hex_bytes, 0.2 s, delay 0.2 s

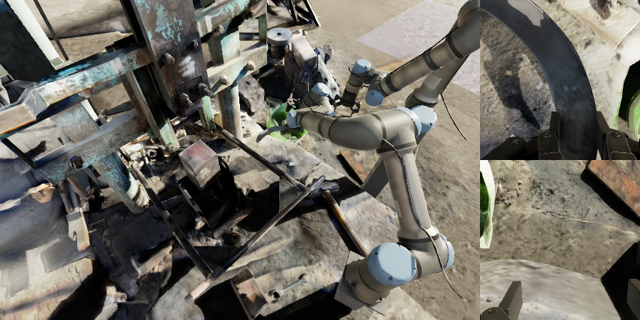R 580 1039 1142, 0 100 1, 88 0 -47, 87. L 256 1061 1051, -41 91 9, 20 0 98, 31. Camera 1262, 0 79 62, 100 0 0

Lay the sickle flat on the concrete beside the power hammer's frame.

80080080080080080000D79A7D1A5286E803717FFA
